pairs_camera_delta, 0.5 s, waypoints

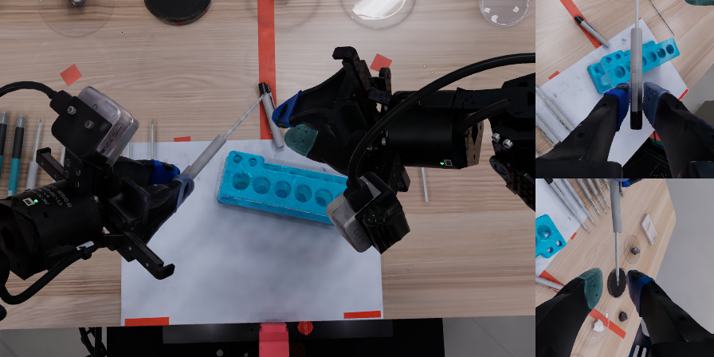R 15 -44 509, -85 -7 52, -40 -55 -73, 19. L -75 1 522, 66 -26 70, 71 53 -47, 9. Camera 698, 0 -13 -99

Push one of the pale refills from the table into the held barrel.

R: position x=+8 y=-6 z=+36 rotation rx=-23.2 ry=+2.1 rz=+24.3 grip=+1 | L: position x=-27 y=+15 z=+61 rotation rx=+5.9 ry=-18.1 rz=-24.1 grip=-9
